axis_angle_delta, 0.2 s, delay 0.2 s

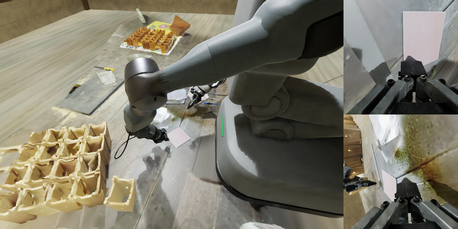R 227 -262 59, 55 62 -56, -37 -42 -83, 0. L 315 17 39, -40 -41 -82, -57 -58 58, 0. Camera 198 572 809, 12 -70 -70, -98 -17 0

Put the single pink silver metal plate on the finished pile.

right position: -0.2 5.0 0.0; rotation: 0.12 -0.08 0.99 3.3
left gripper: 0.0
